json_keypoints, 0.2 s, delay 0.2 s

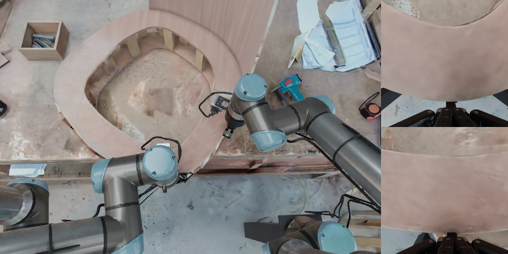R 382 -191 144, 0 0 -100, 87 -50 0, 0. L 197 36 145, -1 0 -100, 4 -100 0, 0. Camera 80 -16 999, 34 -3 -94, -3 -100 2
{"right": {"points": [382.6, -190.2, 263.9, 373.4, -185.6, 143.9, 390.7, -195.5, 143.9]}, "left": {"points": [198.8, 35.9, 265.1, 197.4, 26.1, 145.1, 196.7, 46.1, 145.1]}}

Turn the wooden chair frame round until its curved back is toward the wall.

{"right": {"points": [396.2, -186.8, 266.4, 387.1, -181.9, 146.4, 404.5, -191.8, 146.4]}, "left": {"points": [212.8, 38.6, 267.2, 212.3, 28.7, 147.2, 211.4, 48.8, 147.2]}}
